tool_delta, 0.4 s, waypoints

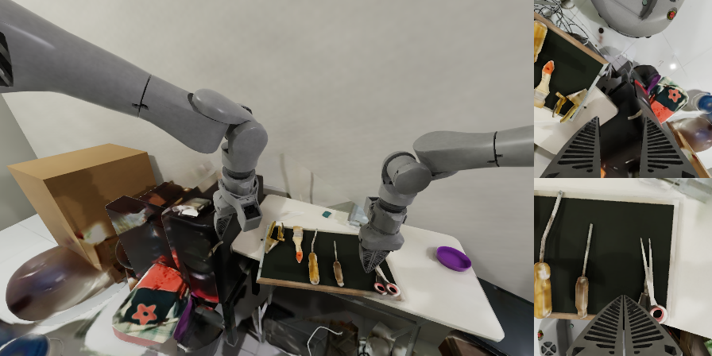R 304 550 431, 1 100 5, 100 -1 -7, 0. L -92 434 463, -15 95 28, -89 -1 -45, 72. Base. Camera 616, 0 49 87, 100 -1 0

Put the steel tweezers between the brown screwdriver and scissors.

R509503499501500501533 L500500500500500500502
